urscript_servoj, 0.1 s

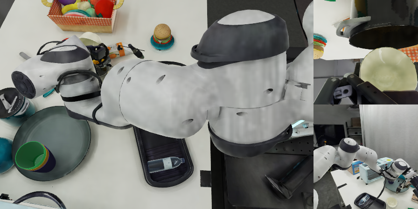R joints 43 73 -59 -86 0 123 107, 662 -186 125, -14 -83 -54, 98 -18 1, 81. Camera 394 343 741, 3 -44 -90, -100 -7 0
servoj([0.7579, 1.2713, -1.0373, -1.4977, 0.0047, 2.1441, 1.8695])
rq_move(20)

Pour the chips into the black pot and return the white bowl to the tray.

servoj([0.7438, 1.2853, -1.0306, -1.4783, 0.0055, 2.1371, 1.8613])
rq_move(136)
